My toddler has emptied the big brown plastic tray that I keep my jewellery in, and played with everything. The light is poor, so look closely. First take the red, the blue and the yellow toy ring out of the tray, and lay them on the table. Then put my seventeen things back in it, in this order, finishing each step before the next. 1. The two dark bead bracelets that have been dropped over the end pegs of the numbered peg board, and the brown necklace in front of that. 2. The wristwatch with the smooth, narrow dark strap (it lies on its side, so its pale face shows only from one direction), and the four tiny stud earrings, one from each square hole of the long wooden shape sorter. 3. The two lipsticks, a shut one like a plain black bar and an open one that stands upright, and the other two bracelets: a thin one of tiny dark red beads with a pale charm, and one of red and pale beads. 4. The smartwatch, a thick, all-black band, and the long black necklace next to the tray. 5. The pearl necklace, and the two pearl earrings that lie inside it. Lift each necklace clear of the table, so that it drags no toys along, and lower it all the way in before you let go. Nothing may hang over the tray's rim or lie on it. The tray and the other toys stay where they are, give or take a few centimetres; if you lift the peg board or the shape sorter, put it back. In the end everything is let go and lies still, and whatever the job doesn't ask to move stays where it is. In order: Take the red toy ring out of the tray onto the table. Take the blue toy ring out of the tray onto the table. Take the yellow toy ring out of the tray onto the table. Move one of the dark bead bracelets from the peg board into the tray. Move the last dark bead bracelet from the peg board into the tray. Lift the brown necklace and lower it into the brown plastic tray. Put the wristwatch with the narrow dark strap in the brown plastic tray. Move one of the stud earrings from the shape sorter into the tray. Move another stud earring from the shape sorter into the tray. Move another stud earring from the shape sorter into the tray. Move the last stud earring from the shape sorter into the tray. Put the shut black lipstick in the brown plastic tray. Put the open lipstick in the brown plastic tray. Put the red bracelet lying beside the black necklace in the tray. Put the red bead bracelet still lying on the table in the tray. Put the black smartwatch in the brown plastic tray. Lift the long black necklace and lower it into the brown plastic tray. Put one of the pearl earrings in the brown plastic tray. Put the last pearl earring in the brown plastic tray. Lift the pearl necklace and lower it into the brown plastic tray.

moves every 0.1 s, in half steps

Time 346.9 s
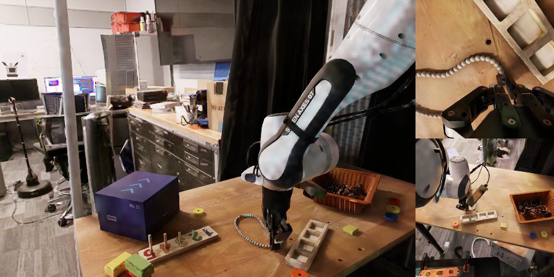C515 R541618408500600500519500402008e591473337

R500458500
R500422498
R502392496
R502358496
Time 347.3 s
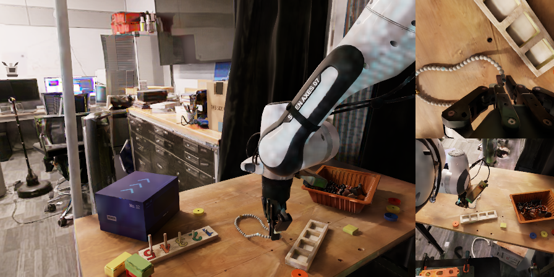C515 R541608409500600501519501402008e594471332

R502338494
R502328492
R503326490
R503328490
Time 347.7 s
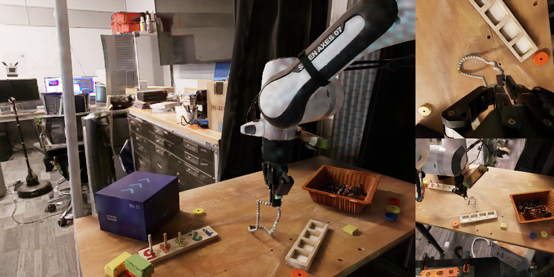C515 R541584409500600501519501402008e602467319

R502332492
R502346496
R504356500
R515382513
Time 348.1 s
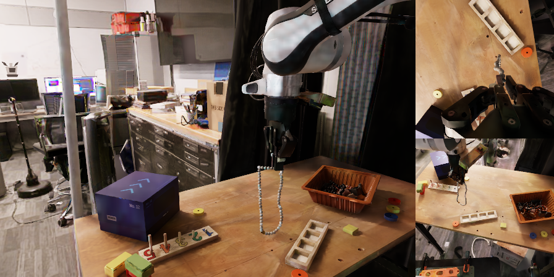C515 R542560409500600502519502402007e608466311

R527402526
R544434543
R557456557
R566476566496496498493
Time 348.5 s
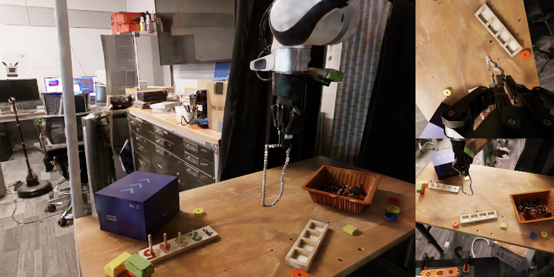C515 R548549414499600502517502401007e610466310

R570490572496496498493
R570498576496494498493
R568502576494494498493
R566504578494494498493
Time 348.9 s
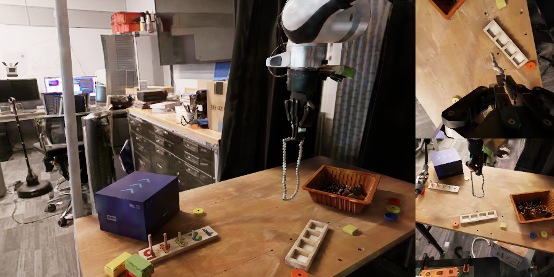C515 R559548424499600503517503401007e610466313

R566502578496494498493
R566502578496494498493
R566502578496494498493
R568500580496494498493
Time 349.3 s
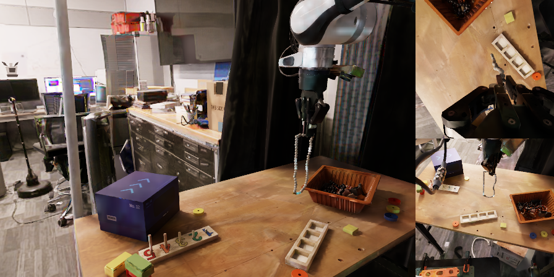C515 R569548434499600503517503401007e608467319

R568500580496494498493
R566502580496494498493
R566502578496494498493
R564502578494494498493
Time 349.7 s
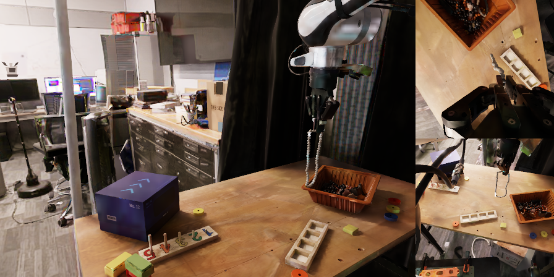C515 R580548444500600504517504401007e607468325

R564502578494494500493
R562502580494494500493
R560504581494494502493
R560504581494494502493
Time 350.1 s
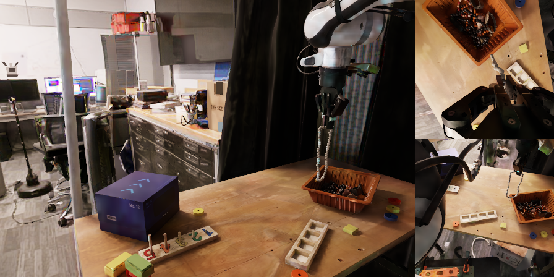C515 R592548454502600504517503402007e605470333

R558504581496494504493
R558504581496496504493
R558504581496496504493
R558504581496494504493
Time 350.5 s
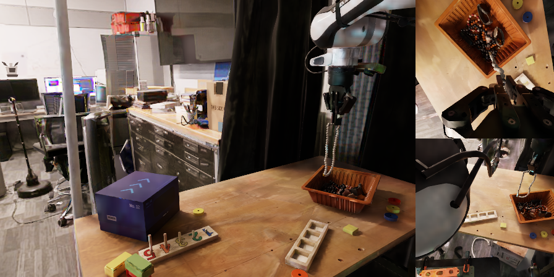C515 R602548465502600504517504401007e605473342

R557506583496494504493
R557506583496494504493
R559508585496494504493
R556508581496494504493
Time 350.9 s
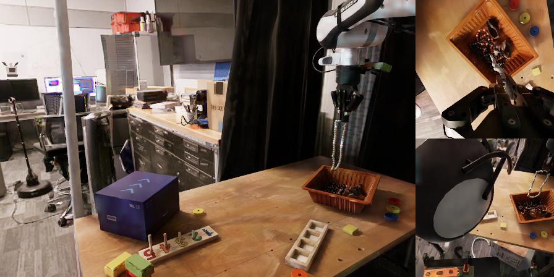C515 R613548475502600504516504401007e605478352

R548508577496494504493
R536508566496494504493
R527506558496492504493
R519506549496492504493
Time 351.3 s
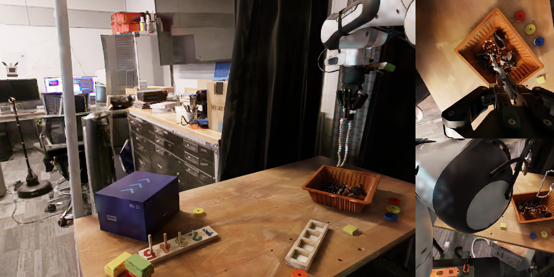C515 R620548482502600504516503401007e606484360

R514506541496492504493
R510508535498494504493
R506508530498494506493
R505508526498494506493
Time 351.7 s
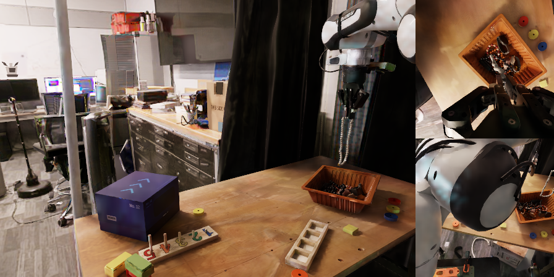C515 R623548486503600504516503401007e607488365

R501508520496494506493
R501508520496494506493
R501510520498492506493
R497510518498492506493
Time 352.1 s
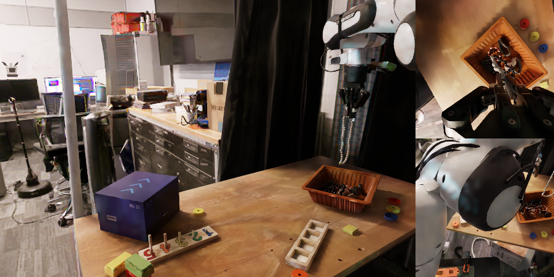C515 R625548488503600504516503401007e608490367

R495510514498492506493
R491510510498494506493
R490510507498494506493
R488510505496494506493
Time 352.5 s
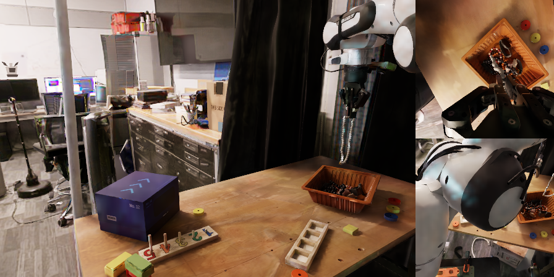C515 R626548489503600504517503401007e608491368

R488510505496494506493
R492508506498494504493
R496506506
R498504504
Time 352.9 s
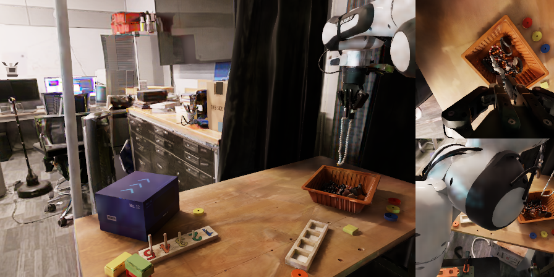C515 R625549490501600503519502402007e608493370

hold
hold
R498496498
hold
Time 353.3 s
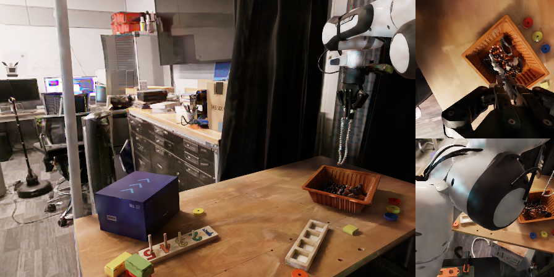C515 R624549490501600503520502402007e608493370

hold
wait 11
R500522496
R500542496
R500570498498500500493
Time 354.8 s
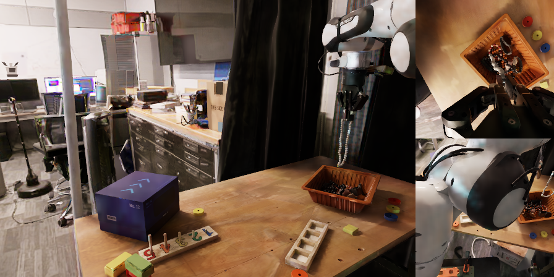C515 R624551489500600501519501402007e608493370

R502590502
R502600502500500500493
R502604504
R500604502500500498493
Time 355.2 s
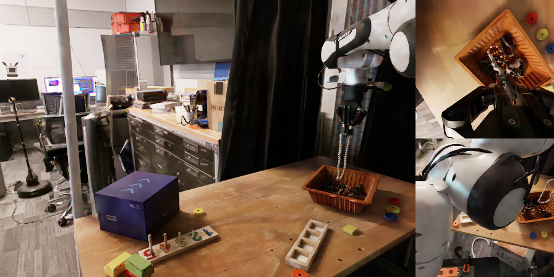C515 R624565489499600500519500402007e608493370

R498604502
R488600493
R479596483
R470588472
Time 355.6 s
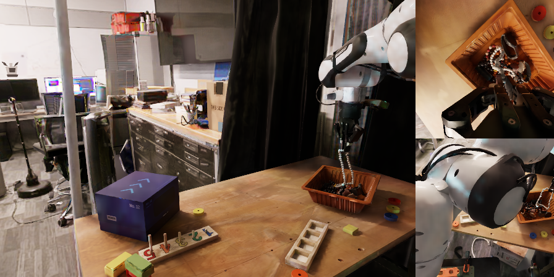C515 R622580487499600499519499402007e607493370

R462580460
R459572452
R457566446
R459564444
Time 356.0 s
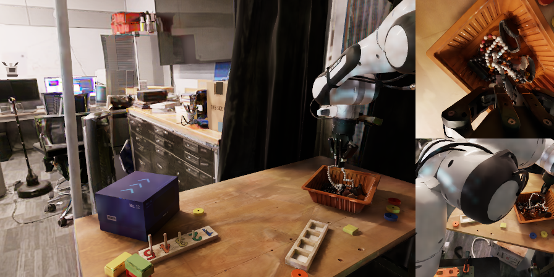C515 R615592481499600498520499402007e604491368

R463562446
R476544459
R480536465
R486530471
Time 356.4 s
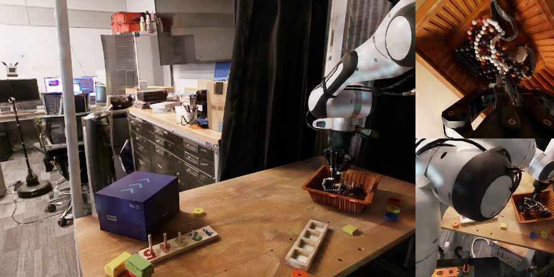C515 R610600475499600498520498402007e602489366

R487528475
R489524477
R493516486
R497512490
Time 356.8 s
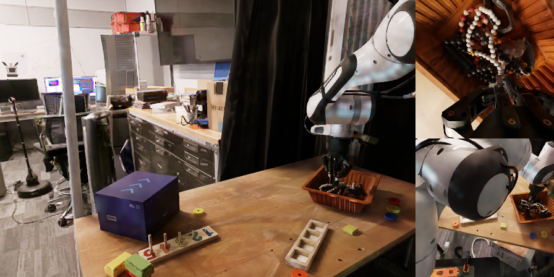C515 R607604471499600498520499402007e601488364

R498512492
R498516492
R496518492
R496520492
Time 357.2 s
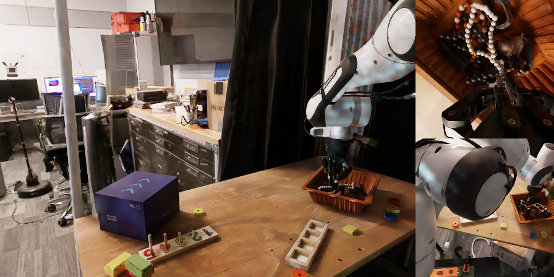C515 R606605470499600499520499402007e601487363

R496520494
R498518496
R500516498
R502514502
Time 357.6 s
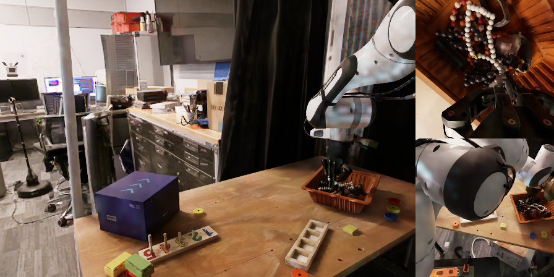C515 R606606468499600498520499402007e601486363

R502514504
R502512508504502496523
R502510508504502496523
R502508508502502496522
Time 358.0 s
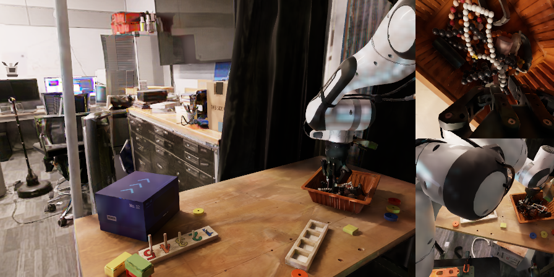C515 R605607468499600499519500402021e601486363

R506504508500500496513
R510500509
R512498507
R510498507
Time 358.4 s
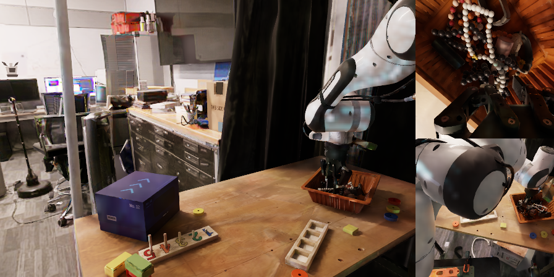C515 R606608468500600500519500402031e600487363

R506498506
R500498506
R498500504
hold
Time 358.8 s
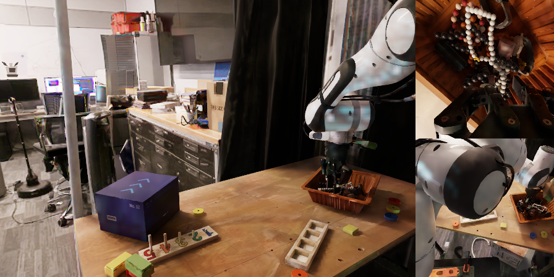C515 R606608469501600500519500402031e600487363

hold
hold
hold
R500498496
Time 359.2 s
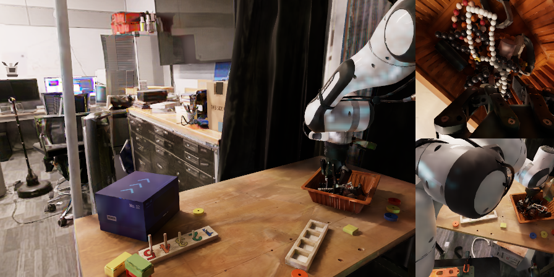C515 R606608469501600500519500402031e600487364

hold
hold
hold
R500472500
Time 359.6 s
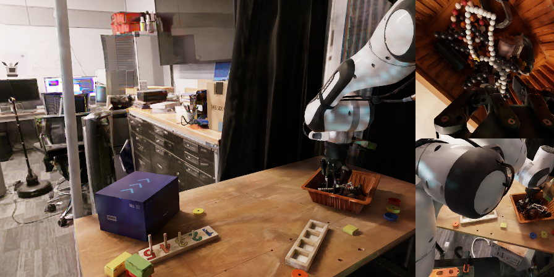C515 R606608469501600499519499402031e600487363

R500448500
R502402502
R500364500
R504338504502502502540
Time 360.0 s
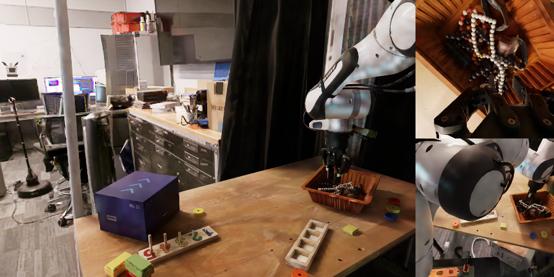C515 R606596471501600499520498402032e601485361

R508328508502502502540
R511332515502500502540
R515342519502500502540
R513372521502500502531
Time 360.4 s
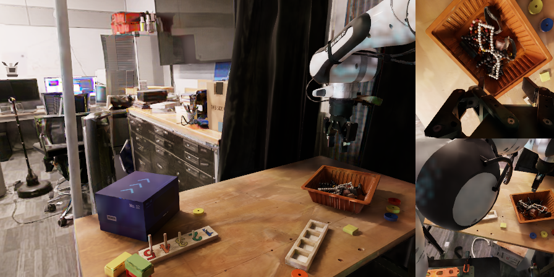C515 R608570473500600500519500402063e603480355

R513398519500500500523
R509442515500500500514
R506474508500500500506
R504496506
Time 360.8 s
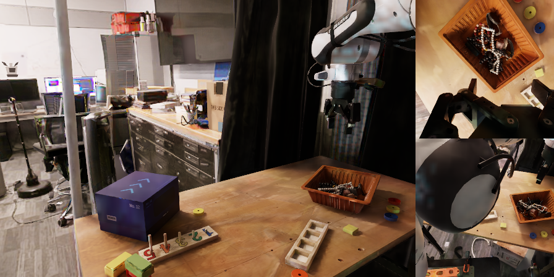C515 R609559474501600500519500402082e603480355

R502506504
R502506504
R502506506
R502504506
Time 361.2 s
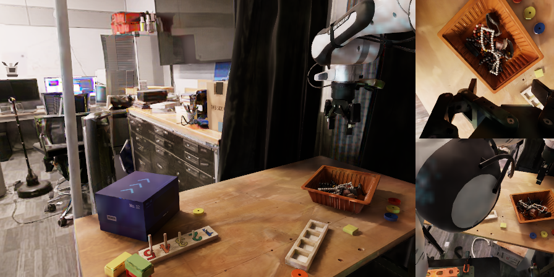C515 R610560474501600500519499402082e603480355

R500502504
R498500504
hold
hold
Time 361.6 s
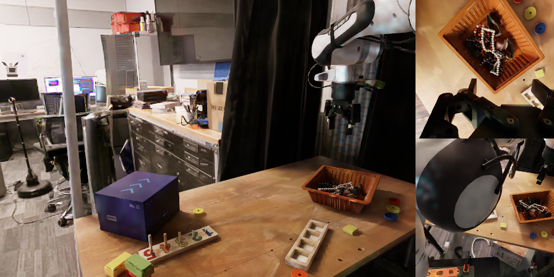C515 R610560475501600500519500402082e604481356

hold
hold
hold
hold
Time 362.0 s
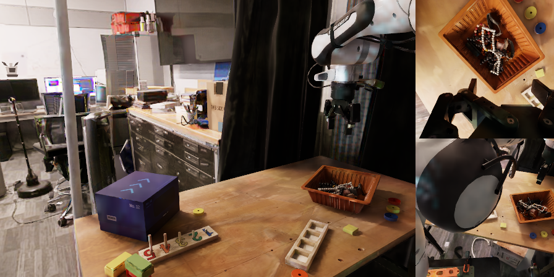C515 R609560475501600500519500402082e604481356

hold
hold
hold
hold
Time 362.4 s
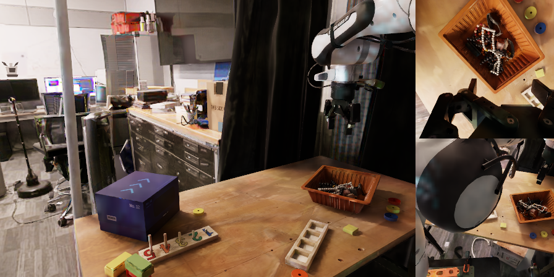C515 R609560475501600500519500402082e604481356

hold
hold
hold
hold
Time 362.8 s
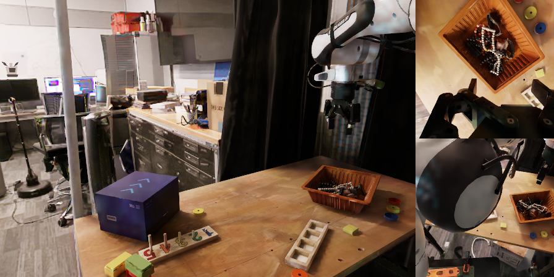C515 R609560475501600500519500402082e604481356

done
